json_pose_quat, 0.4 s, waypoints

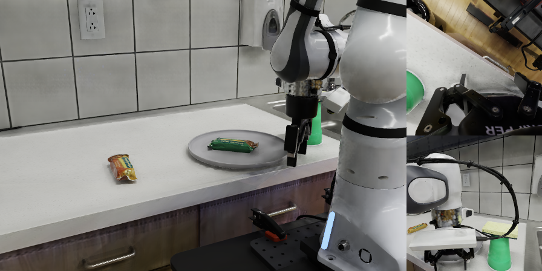R 310 -101 6, 0 0 -100, -58 81 0, 88. Camera -455 546 402, 84 -43 -32, -45 -89 0
{"arm": {"position": [0.310, -0.101, 0.006], "rotation": [0.000, -0.307, 0.952, 0.002], "gripper": 0.088}}

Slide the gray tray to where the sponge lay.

{"arm": {"position": [0.322, -0.092, 0.005], "rotation": [0.000, -0.307, 0.952, 0.000]}}
